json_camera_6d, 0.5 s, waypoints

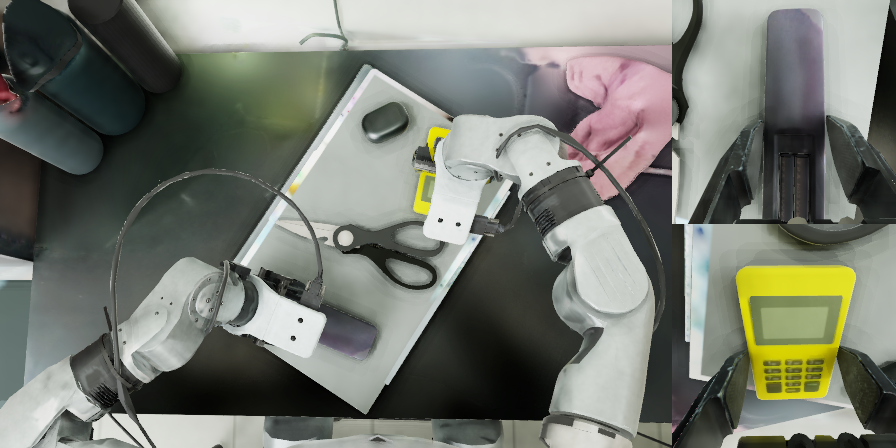R 136 -65 821, -1 6 100, -97 -23 1, 62. L -41 108 802, 54 24 80, -38 93 -3, 44. Camera 847, -6 -15 -99
{"right": {"position": [0.136, -0.065, 0.821], "rotation": [-0.229, 0.972, -0.059, -0.973, -0.229, 0.006], "gripper": 0.062}, "left": {"position": [-0.041, 0.108, 0.802], "rotation": [0.751, 0.288, -0.594, -0.377, 0.926, -0.028], "gripper": 0.044}}

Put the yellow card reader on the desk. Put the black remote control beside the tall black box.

{"right": {"position": [0.148, -0.057, 0.797], "rotation": [-0.226, 0.971, -0.076, -0.974, -0.225, 0.017], "gripper": 0.048}, "left": {"position": [-0.048, 0.104, 0.768], "rotation": [0.799, 0.138, -0.586, -0.235, 0.968, -0.093], "gripper": 0.029}}
